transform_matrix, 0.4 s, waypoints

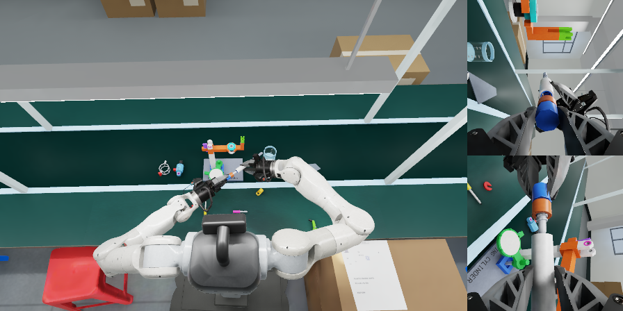R 437 -81 278, 31 83 -46, 44 31 85, 22. L 378 1 275, 57 -82 4, -2 3 100, 22. Camera -152 -30 1395, 50 0 -86, -2 -100 -1
right matrix: -0.844 0.437 0.311 0.437 0.465 0.308 0.830 -0.081 0.266 0.845 -0.464 0.278; gripper: 0.022
left matrix: 0.822 -0.021 0.570 0.378 0.570 0.033 -0.821 0.001 -0.002 0.999 0.039 0.275; gripper: 0.022

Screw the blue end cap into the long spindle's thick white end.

right matrix: -0.824 0.452 0.342 0.432 0.500 0.297 0.813 -0.077 0.266 0.841 -0.471 0.278; gripper: 0.000
left matrix: 0.822 -0.021 0.569 0.378 0.570 0.033 -0.821 0.001 -0.002 0.999 0.039 0.275; gripper: 0.000
